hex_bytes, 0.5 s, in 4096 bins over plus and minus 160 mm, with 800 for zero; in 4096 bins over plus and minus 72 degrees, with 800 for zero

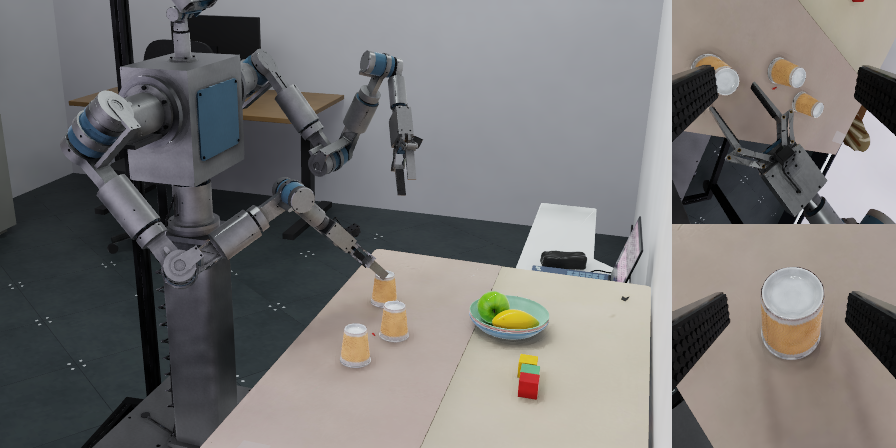R 102 810 1881, 62 71 34, 48 0 -88, 77. L 181 615 1955, 6 75 -66, 19 -66 -73, 87. Camera 906, 0 34 94, 100 0 0

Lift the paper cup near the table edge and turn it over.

7F783997D8008008002B472F8C494376982278C149
